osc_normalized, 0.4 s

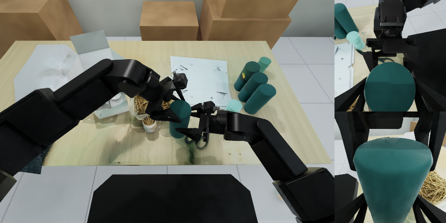R 440 -26 171, 23 94 -24, 97 -24 0, 65. L 444 -17 231, -18 -74 -65, -97 24 0, 65. Base. Camera 220 24 612, 50 -1 -86, 0 -100 1

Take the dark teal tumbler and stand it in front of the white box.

[0.007, 0.008, 0.009, 0.010, -0.004, -0.009, -0.08, 0.001, 0.000, 0.001, 0.000, 0.002, -0.012, -0.08, 0.000, 0.000, 0.000]
